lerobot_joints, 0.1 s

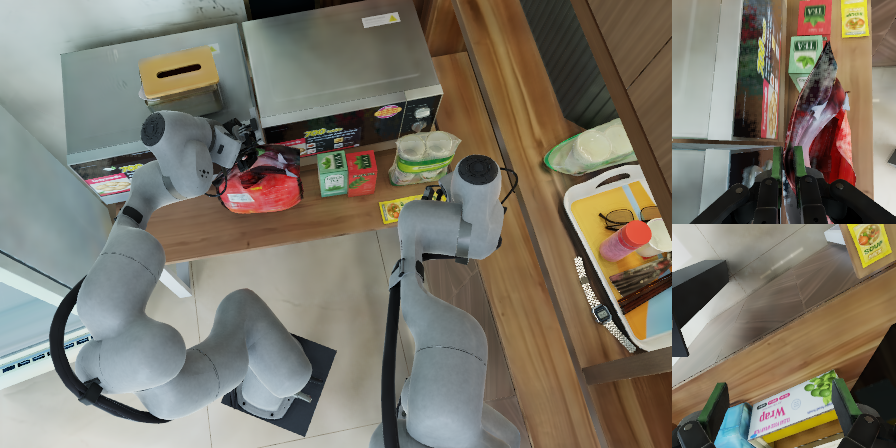R joints -14 -33 28 -137 5 105 -82, 376 -128 351, 0 -17 -99, 100 4 -1, 86. L joints -30 -44 63 -142 9 134 83, 435 425 315, 46 -35 -82, -78 -60 -18, 9. Camera -111 11 1589, 32 12 -94, 35 -94 0
{"right_j1.pos": -14.0, "right_j2.pos": -33.2, "right_j3.pos": 27.9, "right_j4.pos": -137.0, "right_j5.pos": 5.5, "right_j6.pos": 105.2, "right_j7.pos": -82.0, "right_grip.pos": 100, "left_j1.pos": -29.9, "left_j2.pos": -43.8, "left_j3.pos": 63.0, "left_j4.pos": -141.9, "left_j5.pos": 8.6, "left_j6.pos": 133.6, "left_j7.pos": 82.8, "left_grip.pos": 10}

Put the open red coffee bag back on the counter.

{"right_j1.pos": -14.0, "right_j2.pos": -33.2, "right_j3.pos": 27.9, "right_j4.pos": -137.0, "right_j5.pos": 5.5, "right_j6.pos": 105.2, "right_j7.pos": -82.0, "right_grip.pos": 100, "left_j1.pos": -32.9, "left_j2.pos": -43.2, "left_j3.pos": 67.8, "left_j4.pos": -144.1, "left_j5.pos": 10.0, "left_j6.pos": 138.7, "left_j7.pos": 86.6, "left_grip.pos": 0}
